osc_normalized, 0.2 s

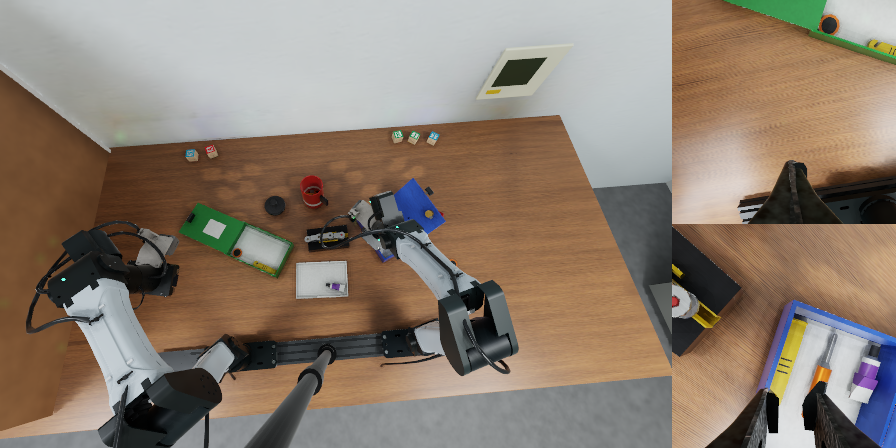R 333 -152 85, 41 14 -90, 66 -73 19, 28. L 200 362 214, 20 -4 -98, -20 -98 0, 0. Camera 55 -27 896, 34 -2 -94, -8 -100 -1

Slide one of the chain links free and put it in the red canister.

[-0.009, 0.085, 0.027, -0.146, 0.081, 0.135, 0.46, 0.000, 0.000, 0.000, 0.000, 0.000, 0.000, 1.00]
